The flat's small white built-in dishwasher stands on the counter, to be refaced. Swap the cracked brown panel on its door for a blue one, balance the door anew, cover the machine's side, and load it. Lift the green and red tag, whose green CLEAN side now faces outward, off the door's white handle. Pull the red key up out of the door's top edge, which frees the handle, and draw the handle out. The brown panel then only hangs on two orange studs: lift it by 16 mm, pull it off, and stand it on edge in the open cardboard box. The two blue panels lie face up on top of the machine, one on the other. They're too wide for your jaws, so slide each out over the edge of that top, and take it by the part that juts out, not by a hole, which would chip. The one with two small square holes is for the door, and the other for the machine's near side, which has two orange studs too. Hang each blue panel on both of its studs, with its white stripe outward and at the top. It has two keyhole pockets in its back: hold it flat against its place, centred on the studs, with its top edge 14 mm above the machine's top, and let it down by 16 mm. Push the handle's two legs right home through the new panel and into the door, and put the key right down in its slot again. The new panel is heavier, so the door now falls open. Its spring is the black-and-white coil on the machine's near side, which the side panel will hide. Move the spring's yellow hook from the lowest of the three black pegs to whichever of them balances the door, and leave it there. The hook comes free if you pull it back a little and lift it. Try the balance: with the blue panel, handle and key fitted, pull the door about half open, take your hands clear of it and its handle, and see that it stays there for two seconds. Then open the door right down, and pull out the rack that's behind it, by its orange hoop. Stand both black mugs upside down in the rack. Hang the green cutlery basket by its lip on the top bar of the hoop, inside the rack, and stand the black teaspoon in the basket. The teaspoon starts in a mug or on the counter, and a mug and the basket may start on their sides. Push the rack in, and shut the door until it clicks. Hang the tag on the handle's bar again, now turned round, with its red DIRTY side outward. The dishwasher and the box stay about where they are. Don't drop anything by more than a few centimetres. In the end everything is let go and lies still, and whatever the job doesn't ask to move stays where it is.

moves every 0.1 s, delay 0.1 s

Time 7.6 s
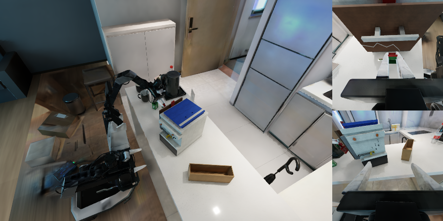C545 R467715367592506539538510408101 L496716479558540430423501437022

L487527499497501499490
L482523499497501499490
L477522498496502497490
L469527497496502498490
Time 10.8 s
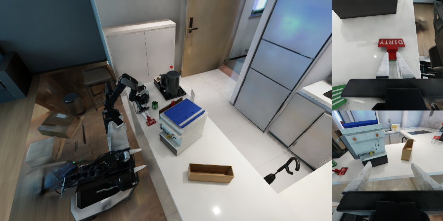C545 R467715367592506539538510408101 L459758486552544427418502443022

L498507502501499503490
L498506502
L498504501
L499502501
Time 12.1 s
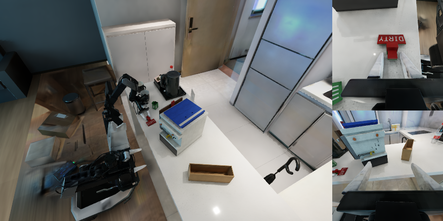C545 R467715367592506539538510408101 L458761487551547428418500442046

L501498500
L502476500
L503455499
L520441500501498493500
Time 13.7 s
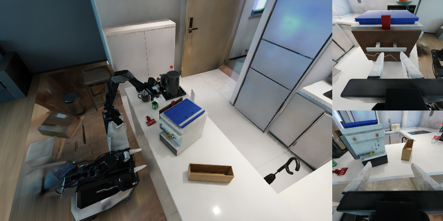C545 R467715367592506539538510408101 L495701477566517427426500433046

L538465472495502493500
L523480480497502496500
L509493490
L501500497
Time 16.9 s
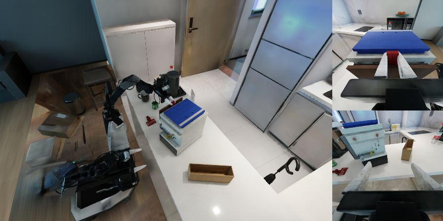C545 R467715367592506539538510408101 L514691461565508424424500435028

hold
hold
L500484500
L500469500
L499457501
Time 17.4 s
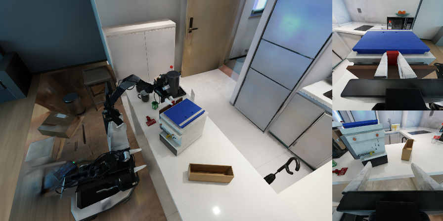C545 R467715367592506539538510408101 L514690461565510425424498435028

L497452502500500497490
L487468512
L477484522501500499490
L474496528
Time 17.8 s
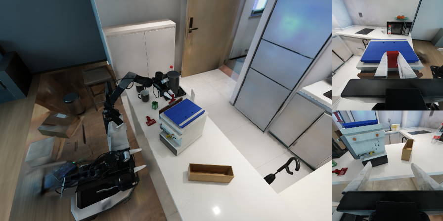C545 R467715367592506539538510408101 L511676463565509424424500435028

L474508521507497503490
L471519509511497505490
L471520501510498506490
L473523500510499507490
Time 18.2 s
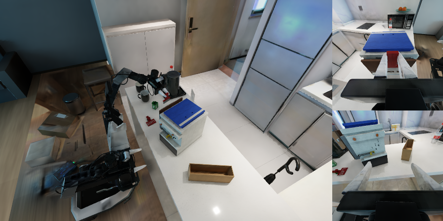C545 R467715367592506539538510408101 L501680469566519427426503433028

L475528502512498509490
L480526503510498509490
L480526504509499509490
L480529508511498509490
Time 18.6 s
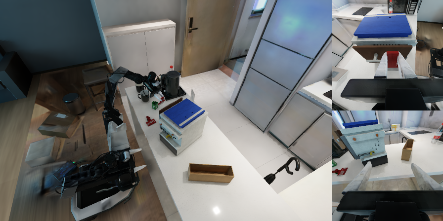C545 R467715367592506539538510408101 L493690470565536433427505432028

L481527508510498509490
L481527509509499509490
L481529511510499509490
L482528511509498509490
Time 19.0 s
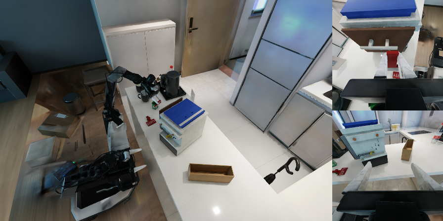C545 R467715367592506539538510408101 L486701473561552441428506431028

L483528513509498509490
L481529514510499510490
L482527514509499510490
L482527515509499510490
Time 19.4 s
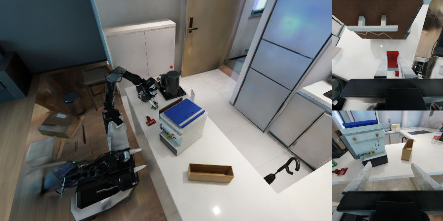C545 R467715367592506539538510408101 L479713478554569451429506430028

L481529518510498510490
L482527517509498510490
L482526518509499510490
L481528520510499511490
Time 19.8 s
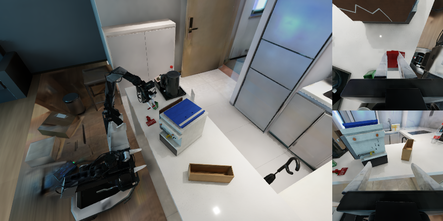C545 R467715367592506539538510408101 L473722483546579460429506430028

L482527519509499511490
L481528518509499511490
L480528521510499511490
L481525519509500511490
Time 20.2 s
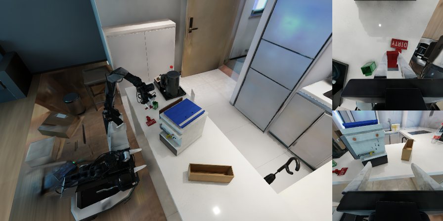C545 R467715367592506539538510408101 L467731489536589472429507430028

L481525519509500511490
L479526521510500512490
L480523519509500511490
L479523520509500511490
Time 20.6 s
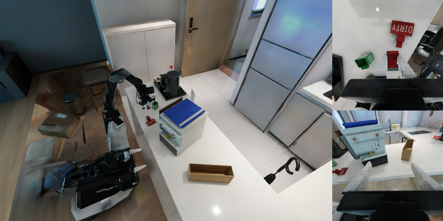C545 R467715367592506539538510408101 L460740496523596484427506431028

L478524522510501512490
L479521519508501511490
L479521519508501512490
L478520521509502512490
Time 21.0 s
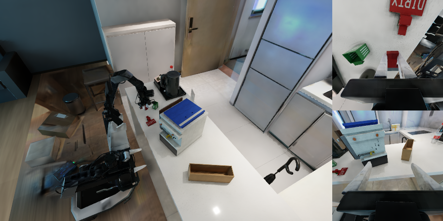C545 R467715367592506539538510408101 L452748504508600497425504434028

L480519519508502511490
L484520513505501508490
L489519509503500506490
L492518507502500504490
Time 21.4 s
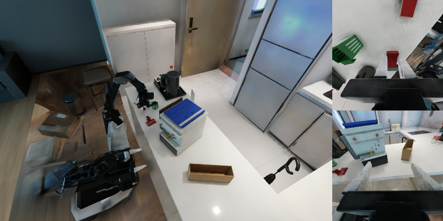C545 R467715367592506539538510408101 L447755509498600505424502435028

L495511505501500503490
L496509503
L497509503
L497511502
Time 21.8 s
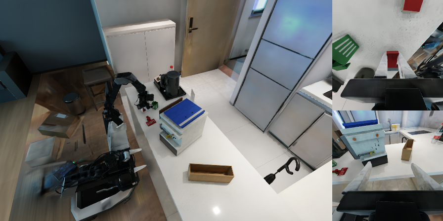C545 R467715367592506539538510408101 L446759510496600506423501436028

L496510502
L497510502
L497510502
L497508503
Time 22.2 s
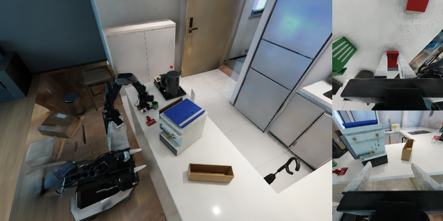C545 R467715367592506539538510408101 L446762510496600506423501436028

L497505503
L497503503
L498502502
L497502502
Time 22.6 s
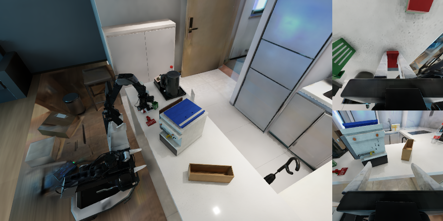C545 R467715367592506539538510408101 L446763510496600506423501436028

L497501502
L497501502
L498501502
L498501502
L498501501
L498501501
hold
L499501500501500500523
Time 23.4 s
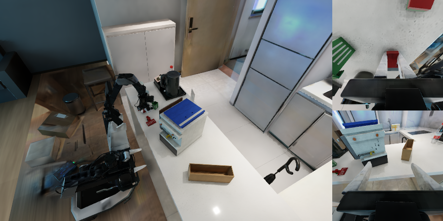C545 R467715367592506539538510408101 L446763510496600506424501435028

L499501500501500500523
L499501500500500501520
L498501498
L498501498
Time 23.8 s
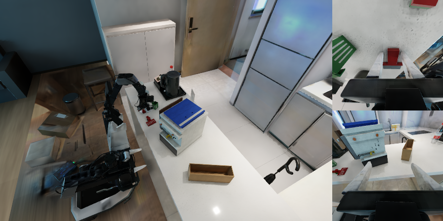C545 R467715367592506539538510408101 L446763511496600508424502435049

L500501498
hold
L504478495498500499500
L508456491497500497500
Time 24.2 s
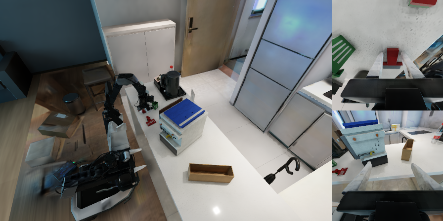C545 R467715367592506539538510408101 L444762511492599506424498435050

L524458482494499489540
L533472473492499484540
L529486473492499486533
L528486473490499487514
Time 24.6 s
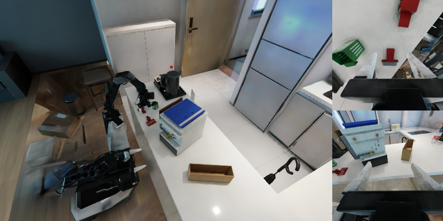C545 R467715367592506539538510408101 L451752504503600498425501433087

L530483472488498486505
L526483478491498487500
L526479477490498486500
L529473474486498484500
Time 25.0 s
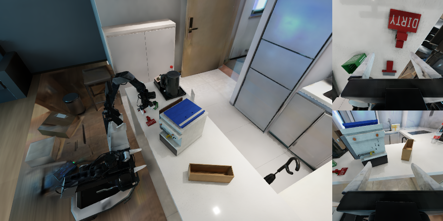C545 R467715367592506539538510408101 L460749495516597485428501430096

L532466473485498483500
L531463475485497483500
L530459476484498483500
L528457478484499483500
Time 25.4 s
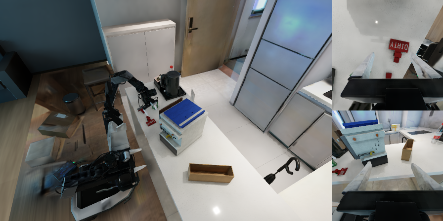C545 R467715367592506539538510408101 L470740485534588466431499427096

L528453481485499482500
L527451482485499482500
L527448483484500482500
L526446484484501482500
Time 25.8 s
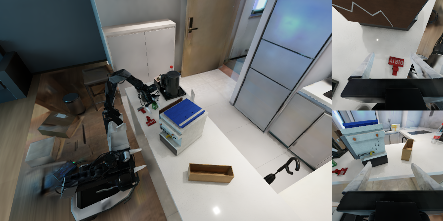C545 R467715367592506539538510408101 L480725477550570450432496427096

L526445486485501482500
L526444487486501482500
L527445486486502481500
L528446484486504481500
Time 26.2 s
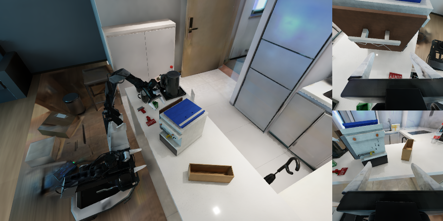C545 R467715367592506539538510408101 L490707471561546436430495429096

L531455479487505482500
L534459475488505482500
L521474482493504488500
L507486491497502494500
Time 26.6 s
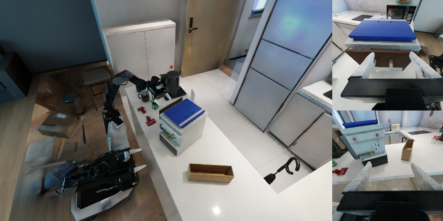C545 R467715367592506539538510408101 L501693464565521427425499433096

L500490498499500497500
L499489499500500497500
L498489498
L498489498
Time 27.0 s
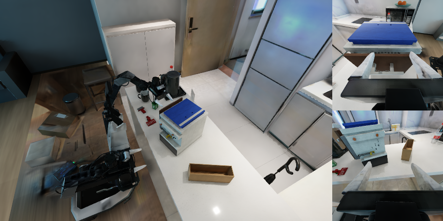C545 R467715367592506539538510408101 L503692463564520426425499434096

L498491499
L499494499
L500497500
hold
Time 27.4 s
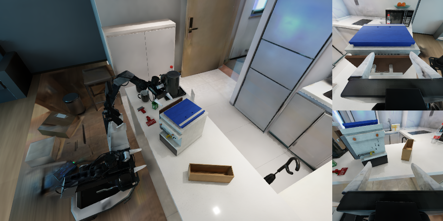C545 R467715367592506539538510408101 L502690463565519426425500434096

hold
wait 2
L508502490
L516504480
L519507475
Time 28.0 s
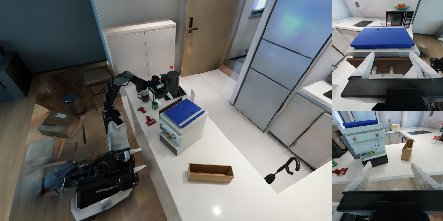C545 R467715367592506539538510408101 L504688461565517426425501434096

L519512476
L519507479
L518504479
L517503480
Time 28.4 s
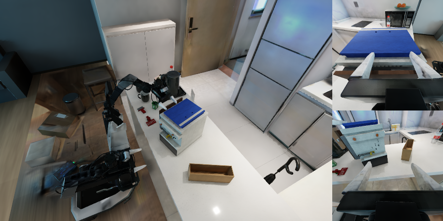C545 R467715367592506539538510408101 L511690452565518426424501434096

L517504480
L518506479
L518506479
L501506498
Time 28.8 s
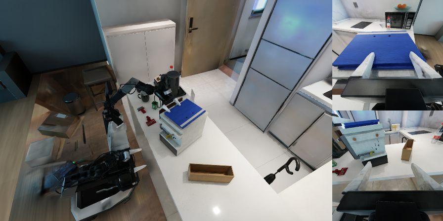C545 R467715367592506539538510408101 L518689444565517426424501435096

L485506518
L476506531
L486507526
L486507525
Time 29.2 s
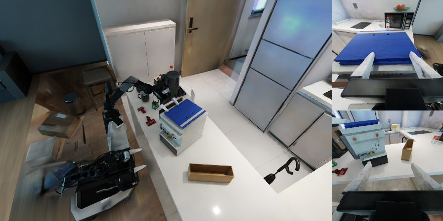C545 R467715367592506539538510408101 L512689449564517425424501435096

L481507527
L476505534
L485500525
L489506525505499504500
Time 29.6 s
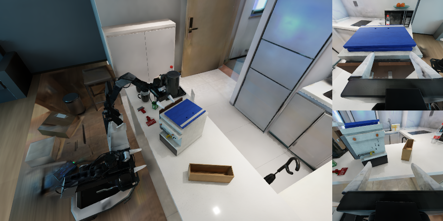C545 R467715367592506539538510408101 L505691458564518426424501435096

L490513527508500508500
L493512526506499508500
L498507523508498507500
L500509518510499508500
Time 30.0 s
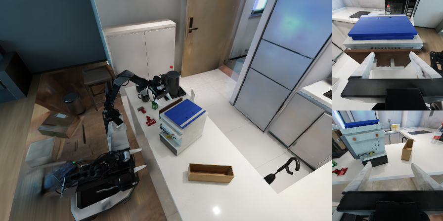C545 R467715367592506539538510408101 L501695466562530427424500435096

L502509517509499508500
L504509512505498505500
L503510511504498505500
L502509510504499505500
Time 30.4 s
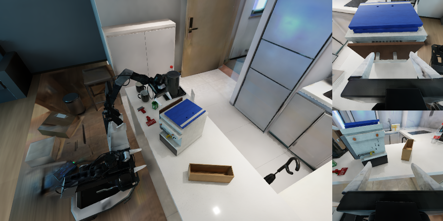C545 R467715367592506539538510408101 L500697470559542431424501435096

L503508511504499505500
L503508511504499505500
L502509510505499505500
L503508510505499504500
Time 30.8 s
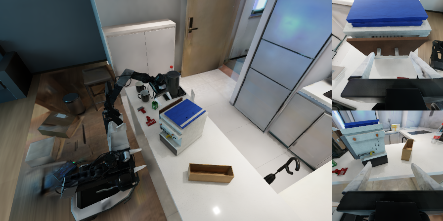C545 R467715367592506539538510408101 L500699473556549434424501435096

L503507509504499504500
L503506507502499502500
L502505505
L501504504
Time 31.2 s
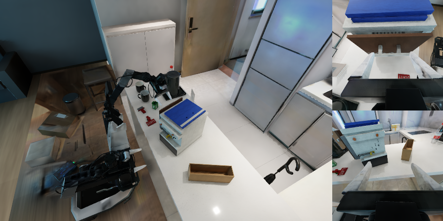C545 R467715367592506539538510408101 L501700475555553436424501436096

L501504504
L501504504
L501504504
L501503503
hold
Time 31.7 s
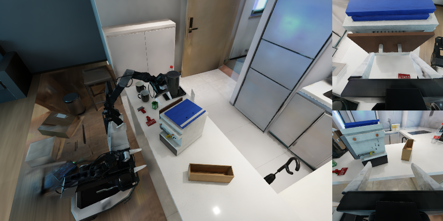C545 R467715367592506539538510408101 L501701475555554436424501435096

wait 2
L501493492494500496500
L501486483488500491500
L497481478486500489500
L495479475487501488500
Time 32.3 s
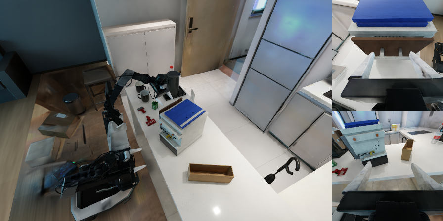C545 R467715367592506539538510408101 L503698473561543433426500433096

L496482473488502489500
L499485473488502490500
L504494475493502494500
L507500478497502497500
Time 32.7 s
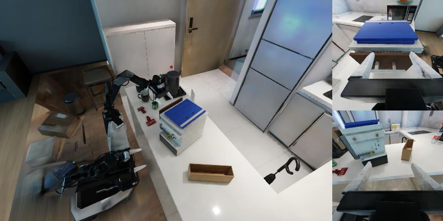C545 R467715367592506539538510408101 L503691465565522427425501433096

L509503481
L506502487
L505500489
L505499490
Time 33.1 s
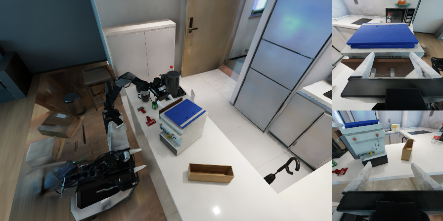C545 R467715367592506539538510408101 L506692460564520426425500434096

L505500489
L504501489
L503501490
L503501490
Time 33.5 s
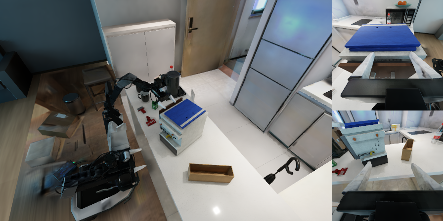C545 R467715367592506539538510408101 L508692457565519426425501434096

L503501491
L502500492
L500500494
L499499496
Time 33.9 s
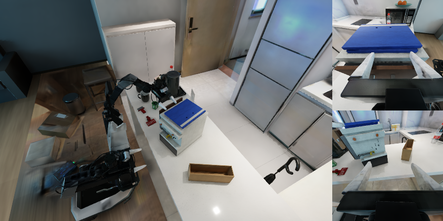C545 R467715367592506539538510408101 L509693456564519426425501434096

L499499496
L499499497
L499499496
L499499497
L499499498
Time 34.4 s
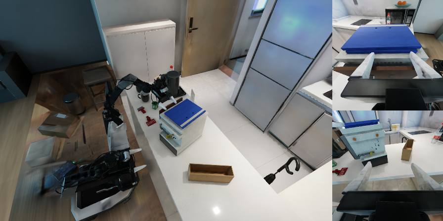C545 R467715367592506539538510408101 L509692455564519426424501435096

hold
hold
L505500494
L510500488
L513501484
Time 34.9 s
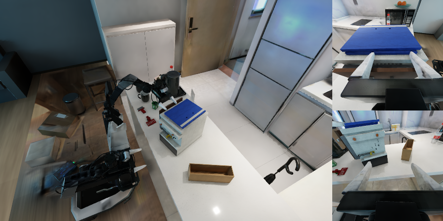C545 R467715367592506539538510408101 L510692454564519426424500435096

L513501484
L512501485
L510502486
L508502488
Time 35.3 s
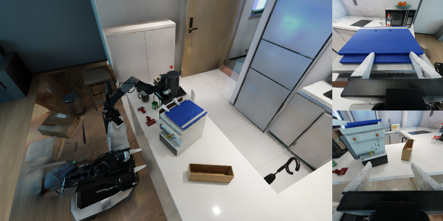C545 R467715367592506539538510408101 L515692448564519426424501434096

L504503493
L504502494
L504502494
L505502493
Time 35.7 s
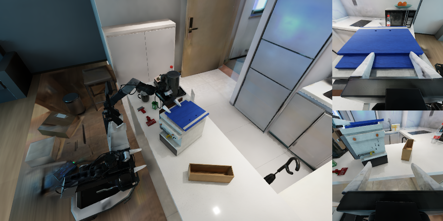C545 R467715367592506539538510408101 L517692446564519426424501435096

L505503493
L505503493
L503503494
L501503496
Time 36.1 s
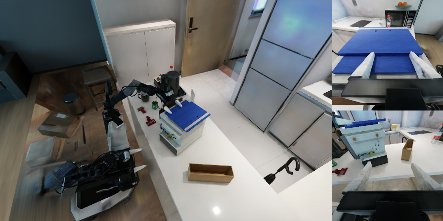C545 R467715367592506539538510408101 L519691444564519426424501435096

L500503498
L500503499
L500503499
L500503499
L500502499
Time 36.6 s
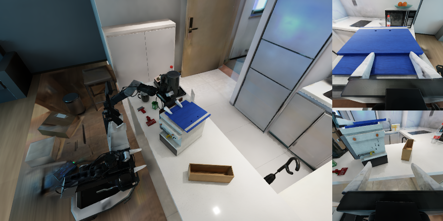C545 R467715367592506539538510408101 L519692443564519426424501435096

hold
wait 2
L490499511
L480499523
L474499532
